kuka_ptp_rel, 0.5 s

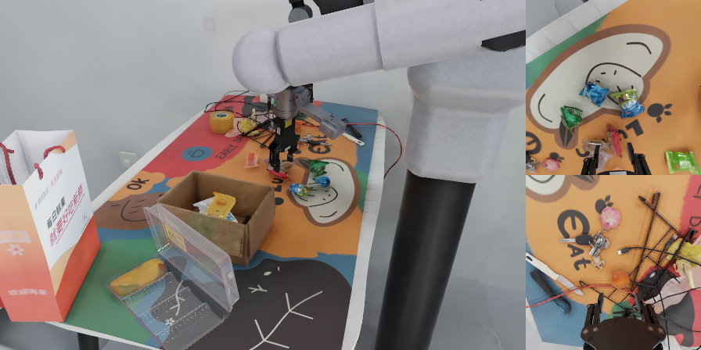R joints 68 76 -87 -86 0 10 71, 377 -438 88, 0 0 -100, 100 1 0, 55. L joints -74 2 103 -79 31 -32 -62, 339 -116 56, 5 -13 -99, 44 89 -10, 48. Camera 117 814 570, 25 -83 -50, -96 -28 0

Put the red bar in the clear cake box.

R: GRIP(55.4)
L: PTP_REL {A1 2.86, A2 -1.35, A3 1.95, A4 3.94, A5 3.86, A6 -0.25, A7 3.72}
L: GRIP(47.4)
